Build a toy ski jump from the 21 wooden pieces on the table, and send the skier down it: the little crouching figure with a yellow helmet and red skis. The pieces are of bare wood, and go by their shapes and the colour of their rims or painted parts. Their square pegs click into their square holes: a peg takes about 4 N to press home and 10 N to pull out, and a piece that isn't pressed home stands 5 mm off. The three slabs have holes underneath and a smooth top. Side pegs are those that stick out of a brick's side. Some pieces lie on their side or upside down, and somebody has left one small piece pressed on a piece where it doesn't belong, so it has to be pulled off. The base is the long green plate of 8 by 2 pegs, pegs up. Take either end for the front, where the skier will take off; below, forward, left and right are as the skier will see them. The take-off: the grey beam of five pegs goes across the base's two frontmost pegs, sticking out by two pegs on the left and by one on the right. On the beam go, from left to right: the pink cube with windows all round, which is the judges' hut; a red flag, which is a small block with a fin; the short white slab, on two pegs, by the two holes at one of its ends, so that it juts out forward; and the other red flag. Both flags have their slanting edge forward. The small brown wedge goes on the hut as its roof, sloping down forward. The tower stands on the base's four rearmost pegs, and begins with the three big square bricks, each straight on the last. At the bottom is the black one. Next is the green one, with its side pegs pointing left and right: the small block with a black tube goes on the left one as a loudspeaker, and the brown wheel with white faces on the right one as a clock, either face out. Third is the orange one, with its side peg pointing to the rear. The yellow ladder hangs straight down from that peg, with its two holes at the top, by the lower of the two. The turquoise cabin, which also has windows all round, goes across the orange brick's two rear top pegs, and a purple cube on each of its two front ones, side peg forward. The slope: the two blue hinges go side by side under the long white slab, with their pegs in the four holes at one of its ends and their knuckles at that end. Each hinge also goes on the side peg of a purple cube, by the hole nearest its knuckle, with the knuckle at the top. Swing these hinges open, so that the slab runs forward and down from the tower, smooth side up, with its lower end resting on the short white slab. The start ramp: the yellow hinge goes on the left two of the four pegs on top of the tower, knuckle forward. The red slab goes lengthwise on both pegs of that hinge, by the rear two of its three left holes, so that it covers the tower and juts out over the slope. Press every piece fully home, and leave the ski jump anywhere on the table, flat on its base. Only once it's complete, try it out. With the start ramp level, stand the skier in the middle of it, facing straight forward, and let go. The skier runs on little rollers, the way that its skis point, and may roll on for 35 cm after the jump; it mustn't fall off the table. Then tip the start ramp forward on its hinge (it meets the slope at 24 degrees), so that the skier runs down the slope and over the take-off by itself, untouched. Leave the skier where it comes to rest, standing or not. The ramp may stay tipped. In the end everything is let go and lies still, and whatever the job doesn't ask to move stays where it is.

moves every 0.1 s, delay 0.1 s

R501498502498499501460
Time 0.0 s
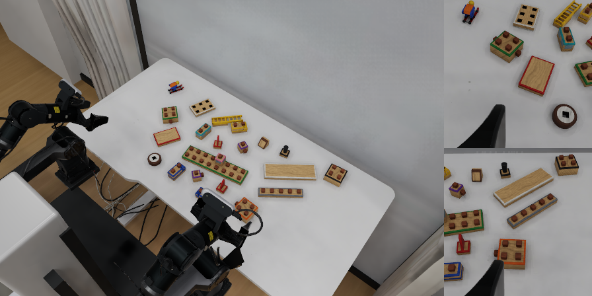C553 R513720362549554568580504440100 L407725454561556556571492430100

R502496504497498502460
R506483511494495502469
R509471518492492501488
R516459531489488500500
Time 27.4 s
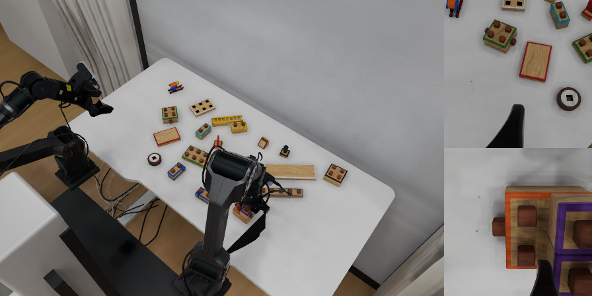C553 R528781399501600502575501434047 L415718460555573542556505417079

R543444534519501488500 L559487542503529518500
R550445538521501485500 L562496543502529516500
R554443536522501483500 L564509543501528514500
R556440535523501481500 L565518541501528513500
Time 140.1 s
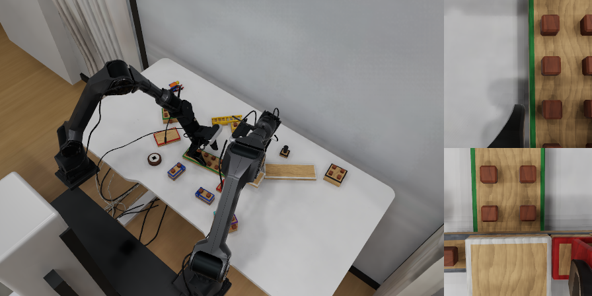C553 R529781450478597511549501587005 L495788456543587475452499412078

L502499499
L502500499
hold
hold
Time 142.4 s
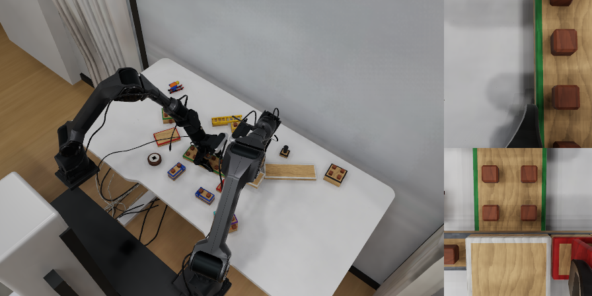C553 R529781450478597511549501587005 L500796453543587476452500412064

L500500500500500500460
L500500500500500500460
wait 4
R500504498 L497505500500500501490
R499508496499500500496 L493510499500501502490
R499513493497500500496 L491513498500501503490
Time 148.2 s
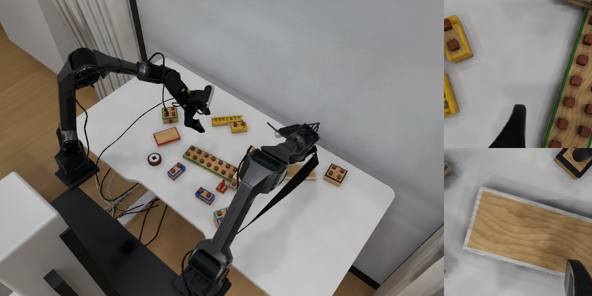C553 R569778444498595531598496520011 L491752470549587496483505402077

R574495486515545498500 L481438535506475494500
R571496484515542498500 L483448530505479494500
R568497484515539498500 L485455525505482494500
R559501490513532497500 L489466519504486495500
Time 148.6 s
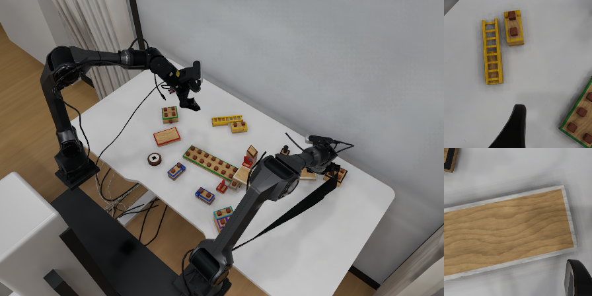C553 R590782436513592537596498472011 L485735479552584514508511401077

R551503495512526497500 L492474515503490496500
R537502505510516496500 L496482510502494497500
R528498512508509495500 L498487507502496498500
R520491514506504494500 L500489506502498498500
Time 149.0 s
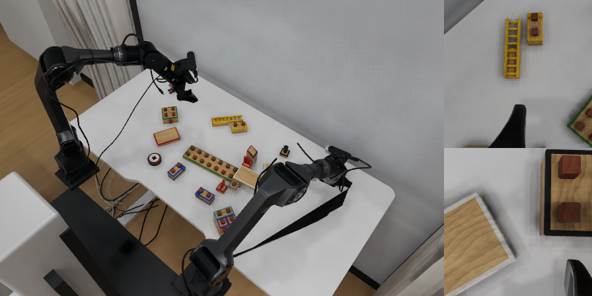C553 R602789431521590538585502448011 L482729482552583520518513402077

R516486513505503494500 L501490505502498498500
R514482512505502494500 L501489505502498498500
R513482512505501494500 L501490505502498498500
R513482511505500493500 L501491504
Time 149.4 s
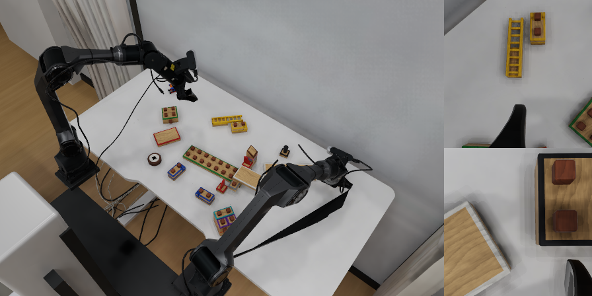C553 R603790432522590538584503445011 L482728483552583522519513403077

R512482511505500493500 L500495502
R510485509504500495500 L500498501
R507487508503500497500
R503490506
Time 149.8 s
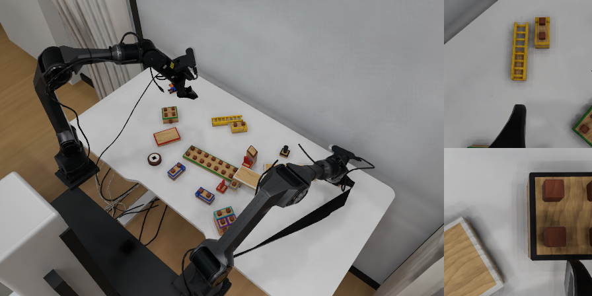C553 R606788433526588540584501445011 L482727484553582523520514403077

R500495503
R499499501
hold
hold
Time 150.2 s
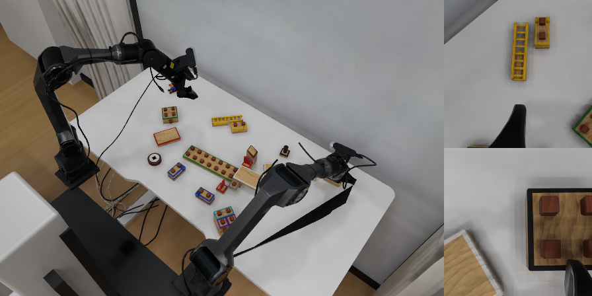C553 R606786435527587542583501445011 L482727484553582523520514403077

hold
hold
R501507503500500500540
R503513507500500500540
R506521511500500500540
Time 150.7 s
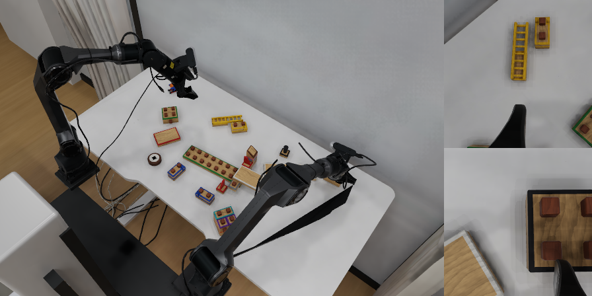C553 R607786435527587542584501445035 L482727484553582523520514403077

R507527511500500500540
R506526509499500501528
R504523507499500501511
R502517504
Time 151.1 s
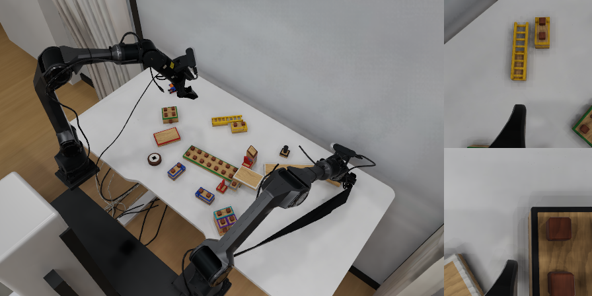C553 R609793440528586543584501445085 L482727484553582523520514403077

R501513502
R500509499
R500507497
R499506497
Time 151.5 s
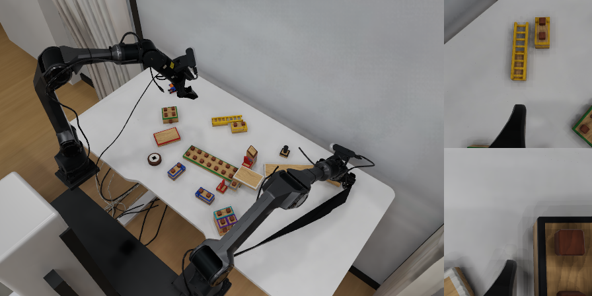C553 R610795441528586544584501446085 L482727484553582523520514403077

R499506497
R498506496
R498506496
R499505497
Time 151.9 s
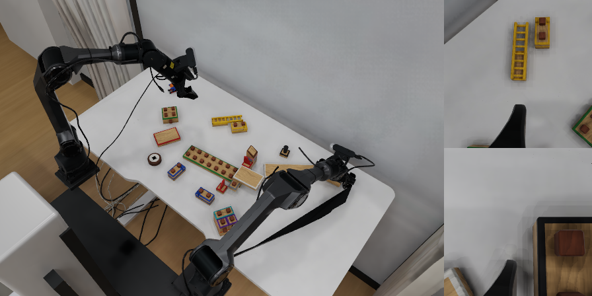C553 R610795441527586543584501446085 L482727484553582523520514403077

R499504497
R499502498
hold
R501500500500500500460
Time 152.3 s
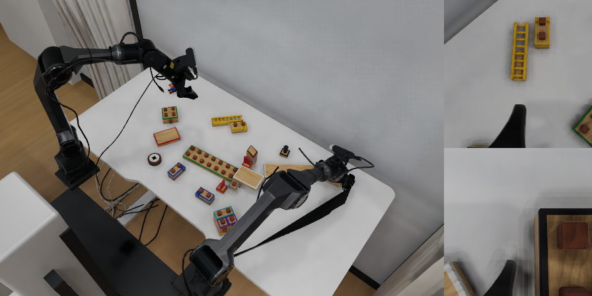C553 R609797441527587542584501446085 L482727484553582523520514403077

R501499500500500500460
R501499500500500500460
R500499500500501500460
R501499500500501500460
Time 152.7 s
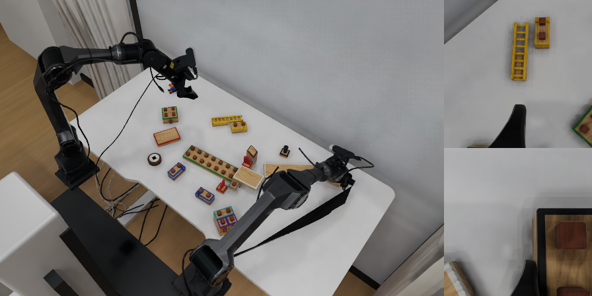C553 R609797440527587542584501446063 L482727484553582523520514403077

R501500500500500500460
hold
hold
hold
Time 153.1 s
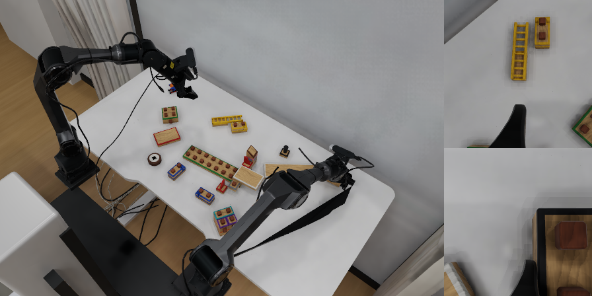C553 R609797441526587542584501445063 L482727484553582523520514403077

hold
R500492500 L497496501500499499500
R500484500 L494491503500498497500
R492471509500498500490 L485481506500495495500
R485459518500495499490 L477474508501492493500
R465458535500490499490 L465464509501488489500
R448462551501486499490 L456458509501485487500
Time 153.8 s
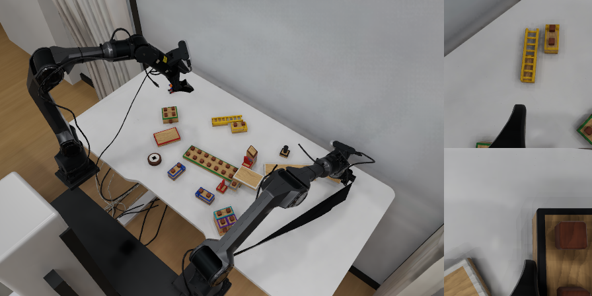C553 R607790442525588542585501447063 L477719486556578528527515405077

R433471559501482500490 L452457509501484486500
R427479559501481500490 L453459507501485486500
R425484554500481499490 L459469503501487488500
R424486551501481499490 L465476500501489490500
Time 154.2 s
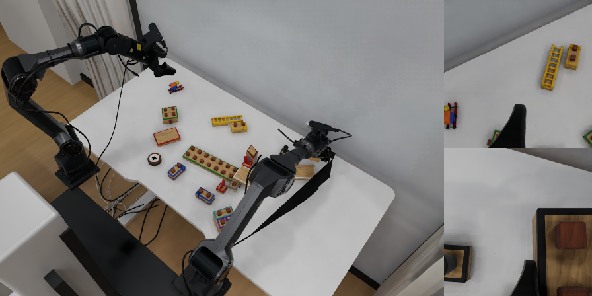C553 R586783460516588545593502464063 L462704490562567541545512412077

R422487546501481499490 L476486498500492493500
R421487543501481499490 L483492499500495495500
R419488539501481499490 L491498500499497498500
R416489536501480499490 L496501500
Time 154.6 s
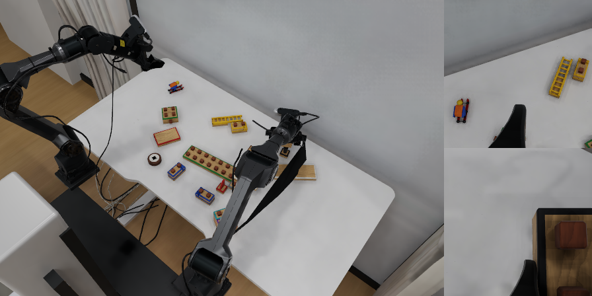C553 R560782474505588547599502484063 L453697489564561547554509416077

R414491531501480498490 L499503499
R413492527502480498490 L499503499
R412493521502481499490 L500503499
R411493518502481499490 L500503498
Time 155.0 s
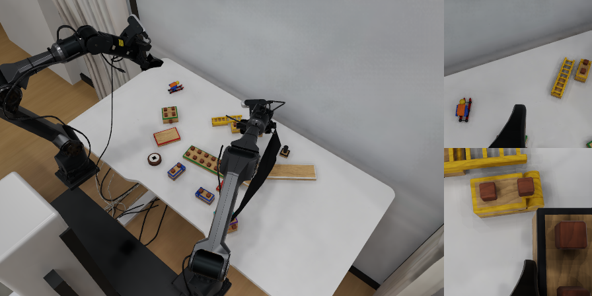C553 R532781484495588547600502506063 L453697490563561548554509417077

R411493513502481499490 L500502498
R410492510502481499490 L500502498
R410492505502480499490 L500502499
R409492502502480500490
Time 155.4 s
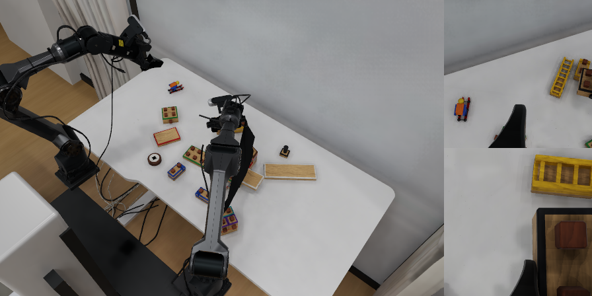C553 R502781487486588545596502527063 L453697489563561547555508417077

R409493497502480500490
R409494493502481500490
R409498486501481500490
R409500482501481500490
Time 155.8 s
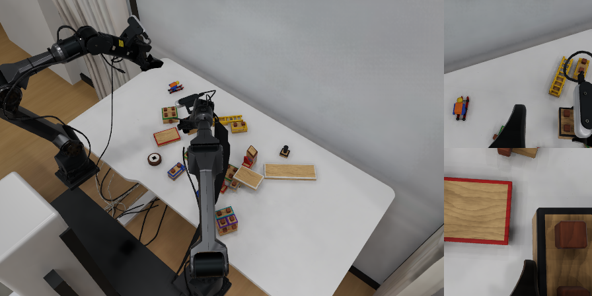C553 R473779486476588542588501548063 L453698489564561547555507417077

R411503478501480500490
R412505475501480501490
R418510472501481501490
R422514470501483501490
